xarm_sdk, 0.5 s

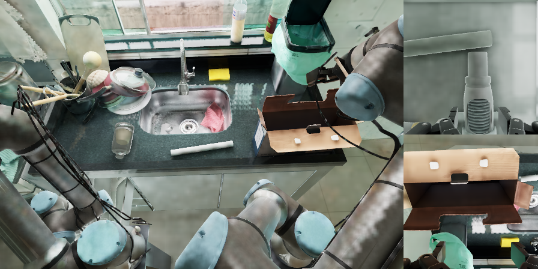R 369 -351 419, 48 1 -88, 0 100 1, 88. L 141 553 -171, 0 0 -100, -100 0 0, 57. Camera -101 5 917, 53 0 -85, -3 -100 -2
right.set_servo_cartesian([369.1, -350.8, 418.9, 179.5, 28.8, 179.9])
right.set_gripper_position(849)
left.set_servo_cartesian([140.9, 552.9, -171.0, 179.8, -0.2, -90.1])
left.set_gripper_position(558)

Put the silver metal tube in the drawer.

right.set_gripper_position(850)
left.set_servo_cartesian([140.0, 552.1, -158.9, 179.7, -0.3, -90.1])
left.set_gripper_position(561)
